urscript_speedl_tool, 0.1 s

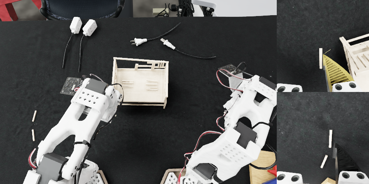R 249 508 179, -1 100 -1, 92 2 39, 18. L -60 472 180, 3 100 7, 32 -8 94, 2. Camera 545, 0 90 43, 100 0 0

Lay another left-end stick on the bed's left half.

speedl(in_tool([0.005, 0.023, 0.047, -0.26, 0.14, -0.02]), a=5) # right
rq_move(214) # right
speedl(in_tool([-0.073, 0.107, -0.047, -0.36, -0.06, -0.73]), a=5) # left
rq_move(255) # left
